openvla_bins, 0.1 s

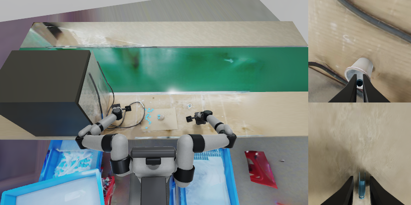R 354 164 1446, 0 51 86, -13 -85 51, 19. L -300 79 1446, -18 19 97, 20 97 -15, 7. Camera 1337, 0 -51 -86

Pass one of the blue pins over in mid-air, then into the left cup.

128 127 127 128 127 127 0 128 128 128 128 128 128 62
